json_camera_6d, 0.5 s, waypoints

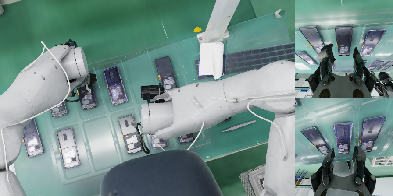R 36 97 1156, 0 19 98, 100 -8 2, 58. L -207 -39 1179, -1 18 98, 97 -24 5, 58. Camera 1202, 0 -18 -98
{"right": {"position": [0.036, 0.097, 1.156], "rotation": [-0.081, -0.979, 0.185, 0.997, -0.079, 0.018], "gripper": 0.058}, "left": {"position": [-0.207, -0.039, 1.179], "rotation": [-0.250, -0.953, 0.174, 0.968, -0.244, 0.050], "gripper": 0.058}}

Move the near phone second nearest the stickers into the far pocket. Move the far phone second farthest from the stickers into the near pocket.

{"right": {"position": [0.034, 0.099, 1.185], "rotation": [-0.107, -0.977, 0.184, 0.994, -0.105, 0.023], "gripper": 0.058}, "left": {"position": [-0.203, -0.031, 1.209], "rotation": [-0.250, -0.952, 0.179, 0.968, -0.245, 0.048], "gripper": 0.058}}
